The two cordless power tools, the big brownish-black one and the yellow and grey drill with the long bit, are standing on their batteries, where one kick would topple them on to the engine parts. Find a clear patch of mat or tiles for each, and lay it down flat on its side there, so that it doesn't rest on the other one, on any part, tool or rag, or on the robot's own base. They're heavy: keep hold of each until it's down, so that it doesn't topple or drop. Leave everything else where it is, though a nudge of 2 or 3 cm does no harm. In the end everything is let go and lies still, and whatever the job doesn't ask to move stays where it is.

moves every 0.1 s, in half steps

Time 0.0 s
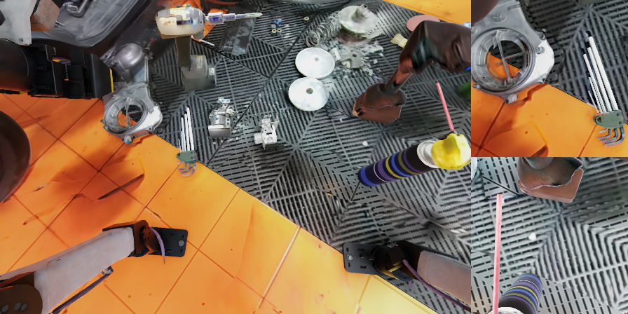C572 R602569297503589546600499494095 L426568309501588548600501494094

R491496511501490489500
R482492522502478480500
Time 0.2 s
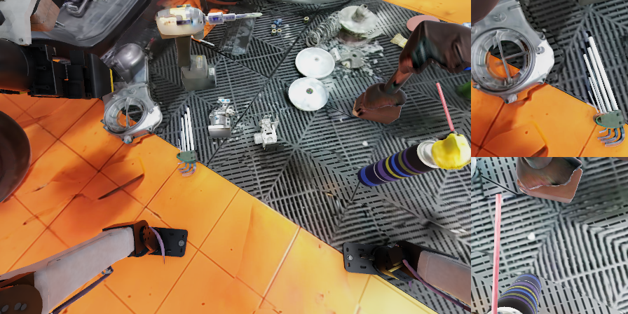C572 R602569297504589546600498496095 L426568309501588548600501494094

R461484537505466469500
R450476547507458462500
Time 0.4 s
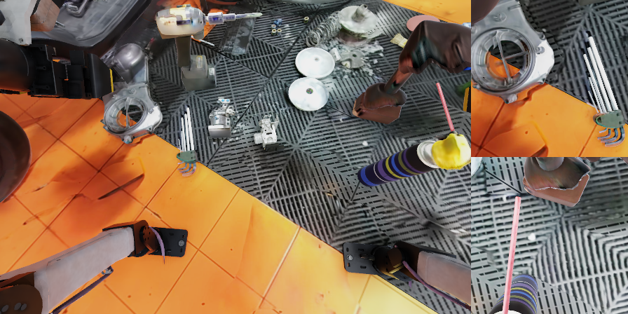C572 R597570299505589545599491507095 L426568309501588548600501494094

R450476547507456456500
R459482542504458453500
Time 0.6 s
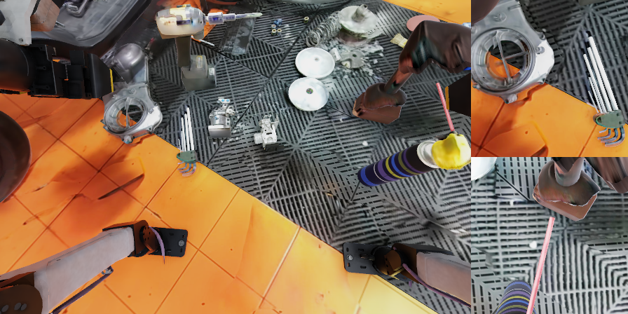C572 R592569302506588547597485517095 L426568309501588548600501494094

R471496536499462450500
R475502535496464447500
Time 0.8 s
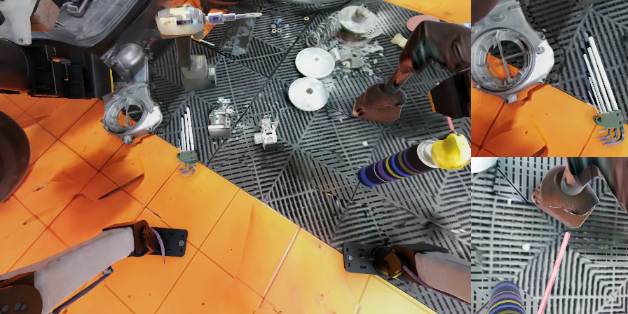C572 R588569304510588547592474528095 L426568309501588548600501494094

R477506534494464447500
R479508534494464445500
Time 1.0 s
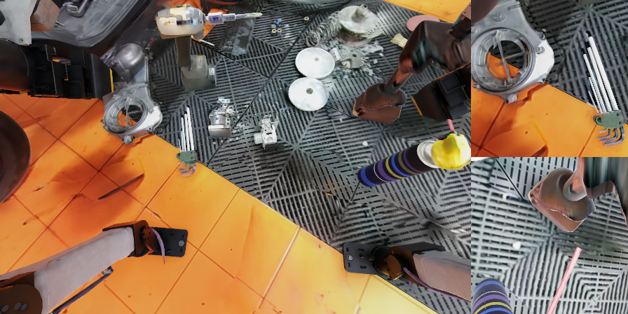C572 R585572307517587545583462541095 L426568309501588548600501494094

R481510533492464446500
R480512531489466445500
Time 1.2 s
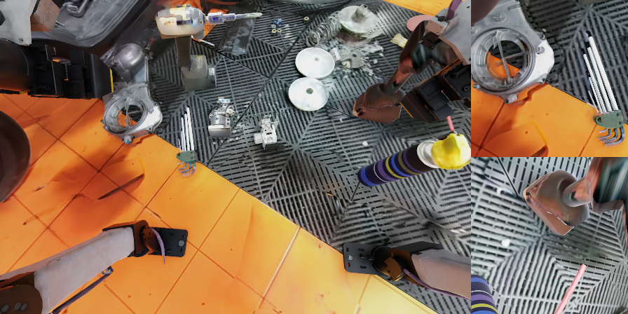C572 R583573309522587545576456548095 L426568309501588548600501494094

R480518531487466443500
R483520532485468444500
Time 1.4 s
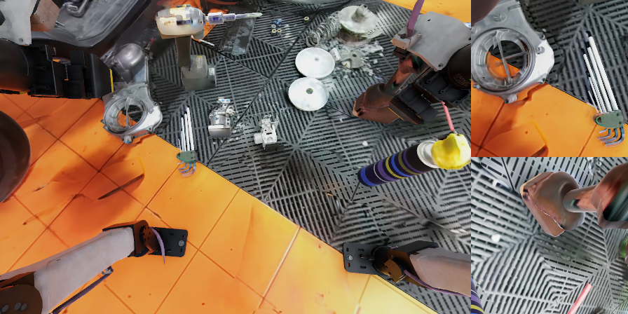C572 R579577311530585543561448560095 L426568309501588548600501494094

R485520532485468444500
R486520529483470445500
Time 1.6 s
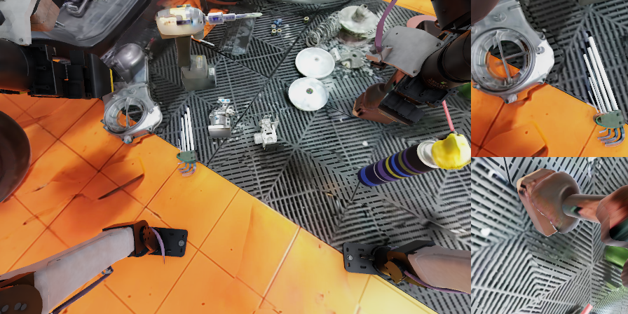C572 R577580314538583541549445567095 L426568309501588548600501494094

R488520529483470445500
R490522528480468443500
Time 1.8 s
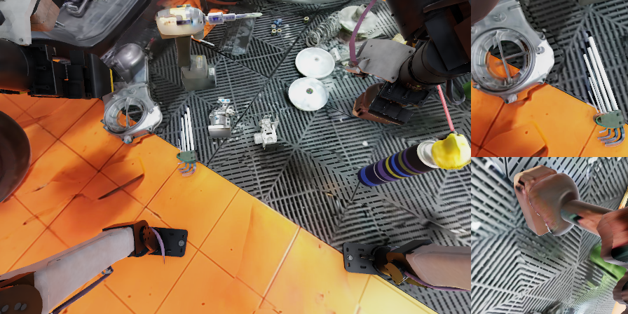C572 R575583316544580540536443574095 L426568309501588548600501494094

R493522525480468443500
R495522525479468444500
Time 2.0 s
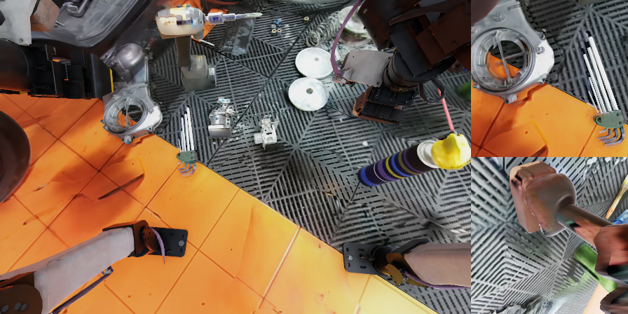C572 R574586318551576540523444579095 L426568309501588548600501494094

R497524524476468442500
R500528521474468441500
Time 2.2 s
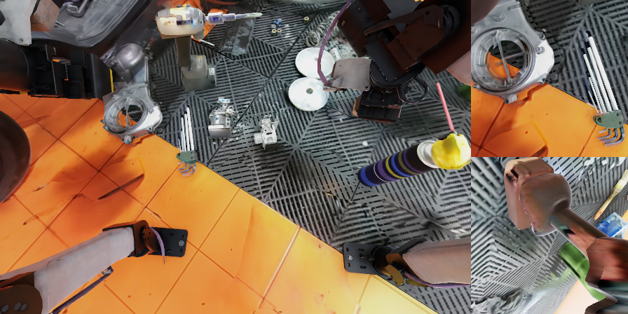C572 R573588320556572540510446584095 L426568309501588548600501494094

R506528519471468440500
R509526516469468440500
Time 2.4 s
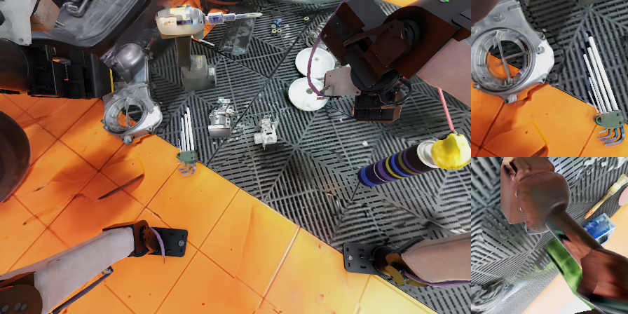C572 R572591321562568540496451587095 L426568309501588548600501494094

R513522515467468441500
R515522514467468441500
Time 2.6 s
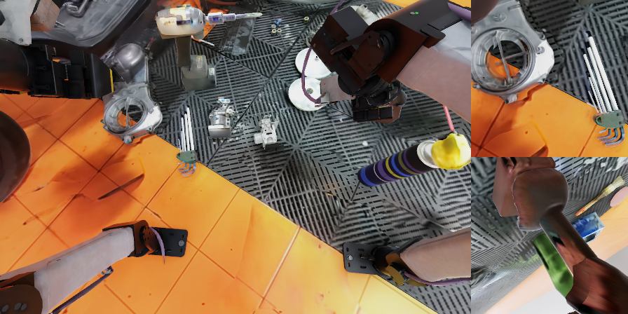C572 R573593323566563541485458590095 L426568309501588548600501494094

R517520514465468440500
R517520514462468438500
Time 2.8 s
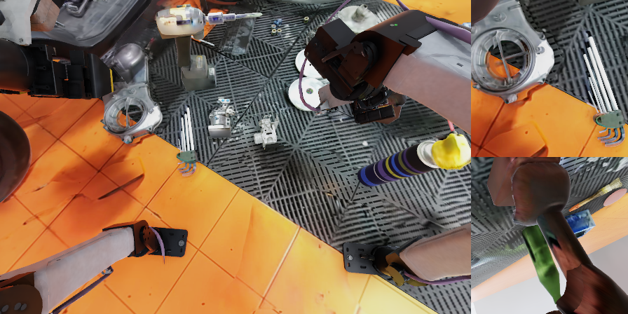C572 R574596324571558541474468591095 L426568309501588548600501494094

R517518514460468439500
R516516512460468439500
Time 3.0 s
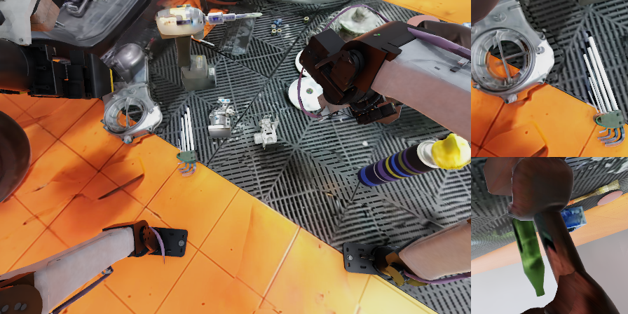C572 R575597325574554541466477591095 L426568309501588548600501494094

R513512509461470441500
R511510509462474445500
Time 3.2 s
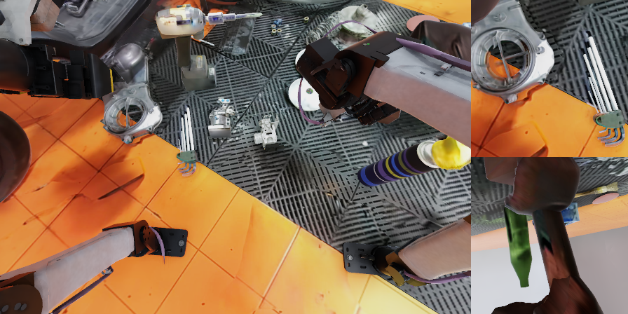C572 R576599326577548542456492589095 L426568309501588548600501494094

R506508506468478449500
R504506505469480455500
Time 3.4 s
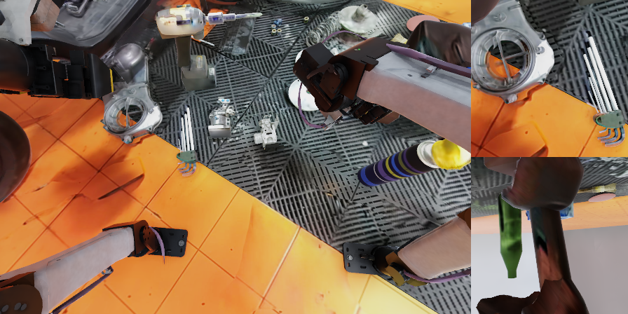C572 R576600327579543543452502587095 L426568309501588548600501494094

R502502501477486465500
R502498499484490476500
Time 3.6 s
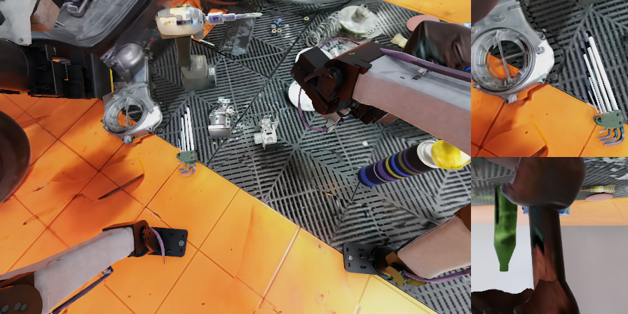C572 R576601327580541544449507586095 L426568309501588548600501494094

R503496497490494480500
R503496495491496484500
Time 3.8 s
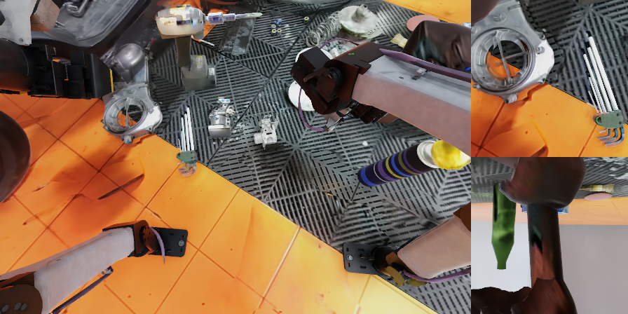C572 R576601328580540544449508585095 L426568309501588548600501494094

R504498493491496484500
R504498493491496484500
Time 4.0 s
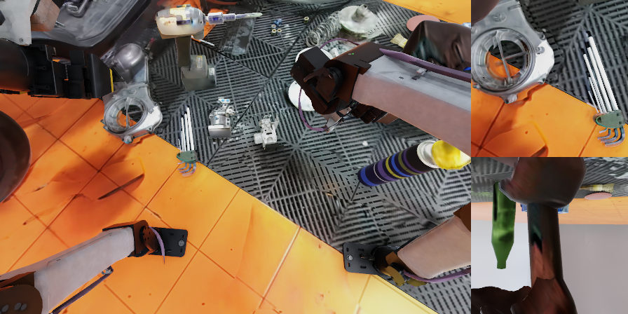C572 R576601328580540544449509585095 L426568309501588548600501494094

R504498493491496484500
R504498493491496486500
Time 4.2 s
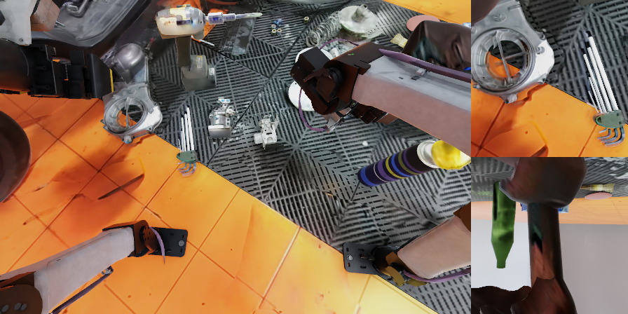C572 R576601328580540544448509585095 L426568309501588548600501494094

R502498493491496486500
R502498493493496485500
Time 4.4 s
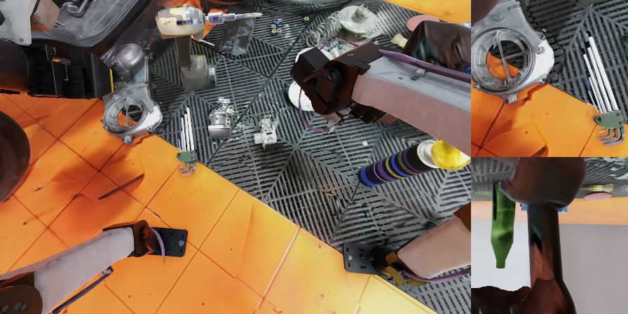C572 R576601328580540544448509585095 L426568309501588548600501494094

R502496493493498485500
R504496493493498485500
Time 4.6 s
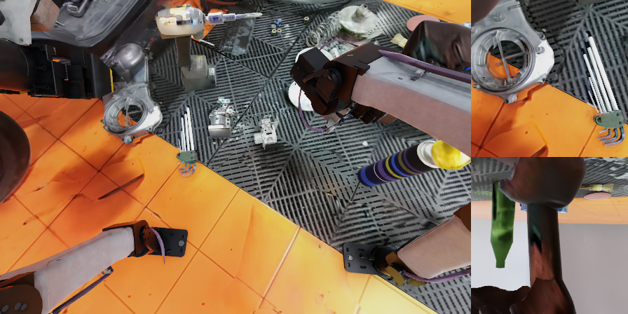C572 R576601328580540545448509585095 L426568309501588548600501494094

R504496493492498488500
R504496493491498486500
R522512504490502486500
R543528516489506485500
R561548529488512483500
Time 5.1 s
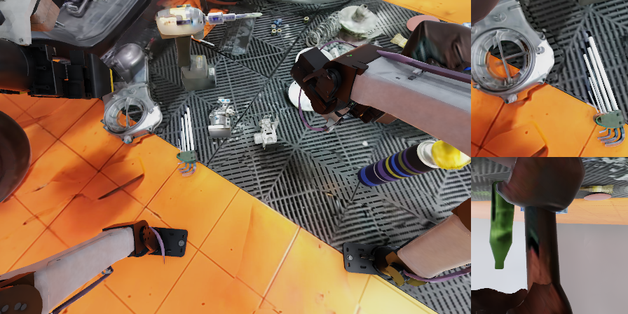C572 R578603329581539543449510586095 L426568309501588548600501494094

R578562535490516482500
R589546538493518483500
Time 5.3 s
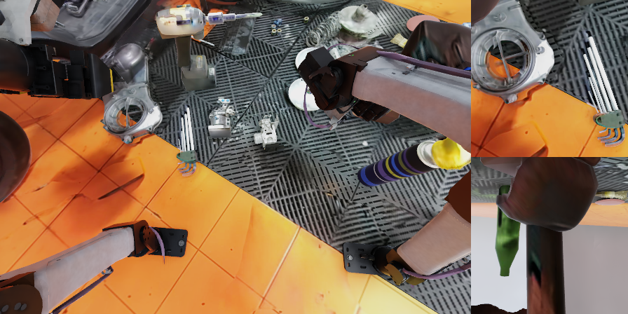C572 R584608332584539538454513588095 L426568309501588548600501494094

R593522536494518487500
R586502534495514489500
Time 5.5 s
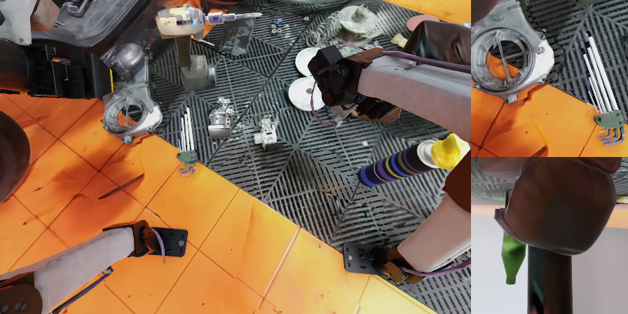C572 R592611335586539533460513590095 L426568309501588548600501494094

R576494531495510491500
R552494528496504493500
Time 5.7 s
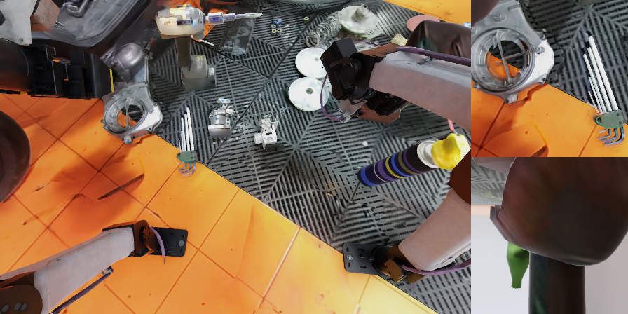C572 R598611337587538530463513592095 L426568309501588548600501494094

R536496522496502493500
R524500518496500495500
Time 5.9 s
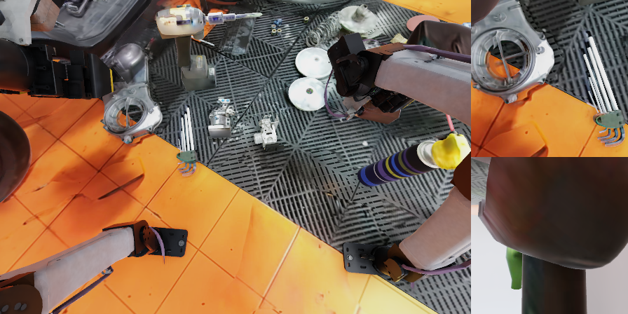C572 R600611339588538530463512592095 L426568309501588548600501494094

R523502514496500495500
R517504509
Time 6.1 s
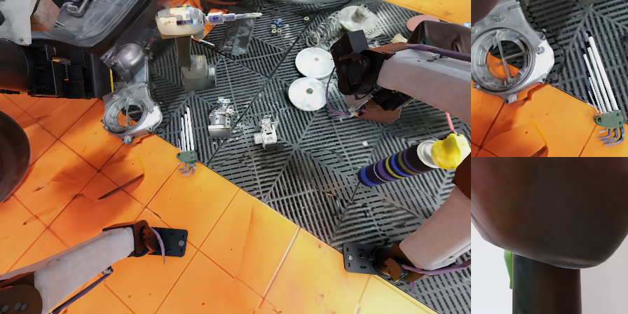C572 R601610340587538531463511592095 L426568309501588548600501494094

R513506502494500495500
R510508497493500496500
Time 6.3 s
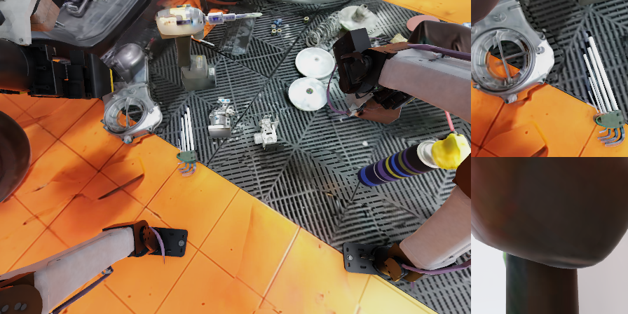C572 R602610341587537531463510592095 L426568309501588548600501494094

R507508496492500494500
R508508493490500495500
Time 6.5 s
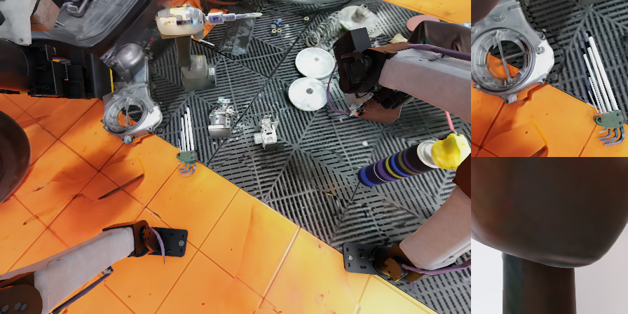C572 R601610341587537531463510592095 L426568309501588548600501494094

R508510491490500495500
R510510491490500495500
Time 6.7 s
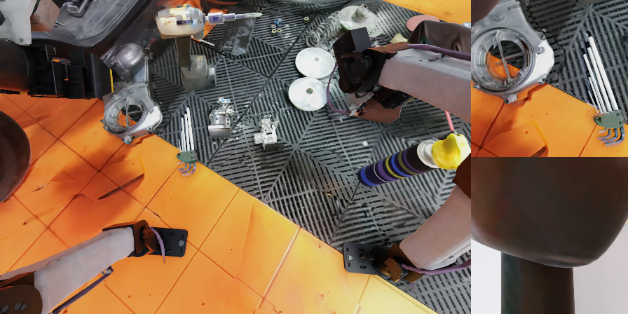C572 R601610341587537531463510592095 L426568309501588548600501494094

R510510491490500495500
R510508491490500495500
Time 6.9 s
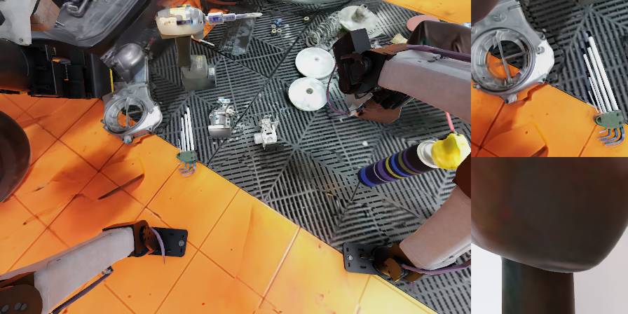C572 R601611341587537531463510592095 L426568309501588548600501494094

R510506491490502495500
R510504491490502495500
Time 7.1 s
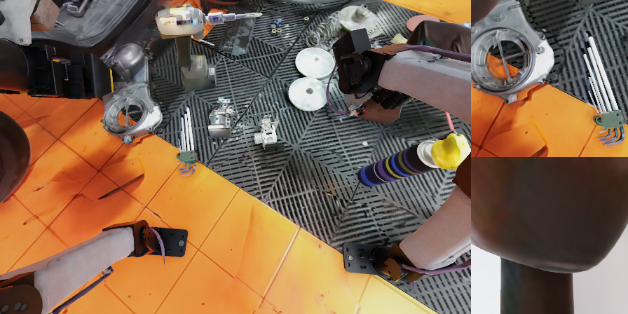C572 R601611341587537532462510592095 L426568309501588548600501494094

R509504489490502495500
R508504491493502496500
R513504488490502495460
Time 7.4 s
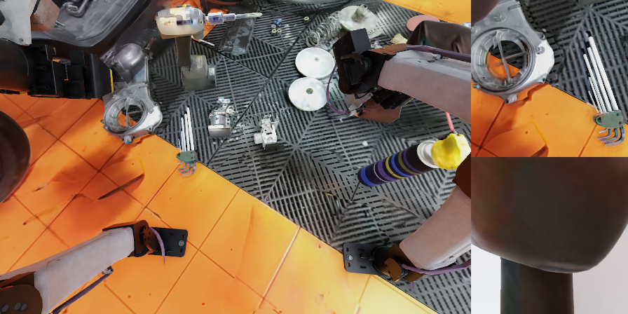C572 R601611341587537532462510592095 L426568309501588548600501494094

R519506486488500495460
R521506485488500495460
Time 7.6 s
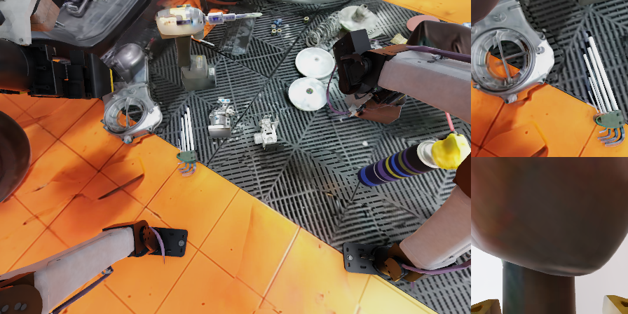C572 R602612341587537531462512592051 L426568309501588548600501494094

R522504483486500496460
R517496486491500497460
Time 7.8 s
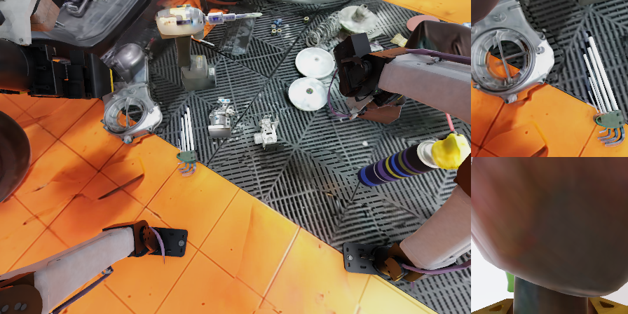C572 R603613340588537530463514592037 L426568309501588548600501494094

R514492490493500498464
R514488490493500498464
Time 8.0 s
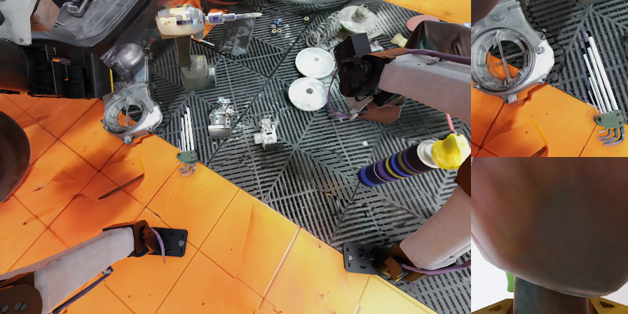C572 R603613340588537530462514592037 L426568309501588548600501494094

R512486490493500496464
R507444488500500487490
R502402485506500479490
R500372479509500474490
R501344477513502467490
R501308468515504460490
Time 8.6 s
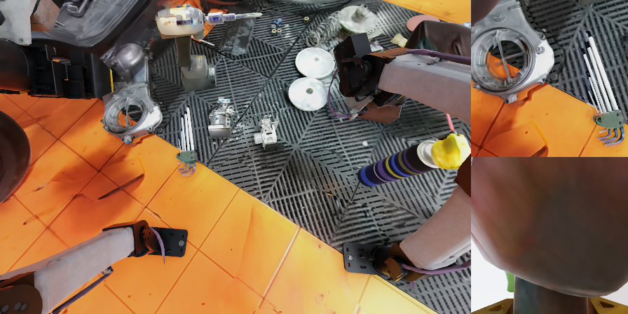C572 R603613340588537530463514592037 L426568309501588548600501494094

R499272463519504452490
R495246458520504450490
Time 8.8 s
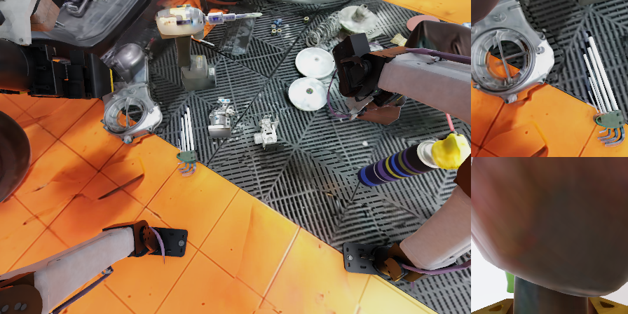C572 R602612339587539530462515591037 L426568309501588548600501494094

R495220456525504446490
R491214457524502442490
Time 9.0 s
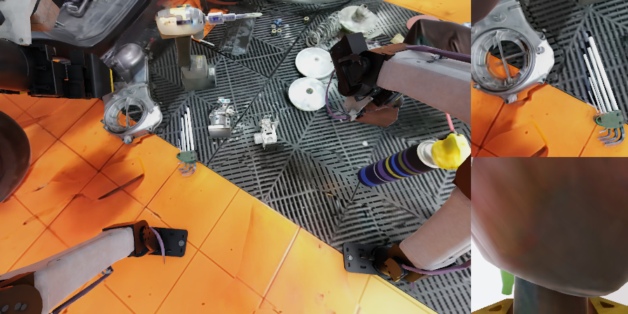C572 R599612338586542530459520589037 L426568309501588548600501494094

R491210459525500440490
R490212461527498437490
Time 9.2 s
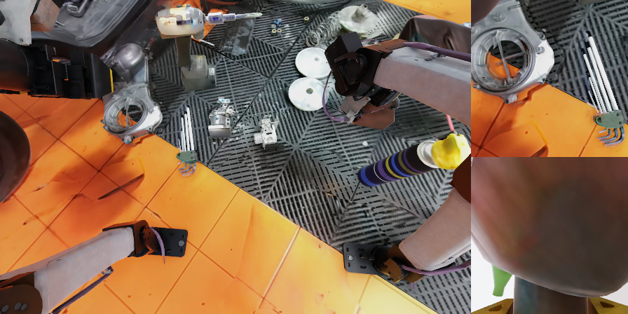C572 R596612337584546530455526586037 L426568309501588548600501494094

R491212465528496435490
R490212467529492432490
